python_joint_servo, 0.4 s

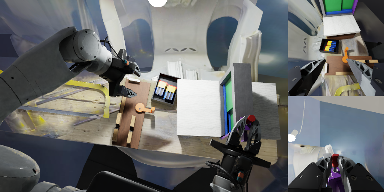R joints -107 -43 35 -108 4 -33 -69, 324 -176 272, 99 -3 10, -3 -100 0, 16. L joints 76 -42 -52 -88 -1 15 -56, 361 154 125, 10 -57 -82, -99 -17 0, 60. Camera 88 22 992, 27 10 -96, 35 -94 0
right.servo_j([-1.866, -0.758, 0.604, -1.893, 0.067, -0.568, -1.202])
right.gripper.move(0.016)
left.servo_j([1.332, -0.741, -0.916, -1.535, -0.021, 0.265, -0.986])
left.gripper.move(0.060)

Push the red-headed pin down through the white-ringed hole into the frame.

right.servo_j([-1.865, -0.779, 0.606, -1.850, 0.060, -0.592, -1.194])
right.gripper.move(0.000)
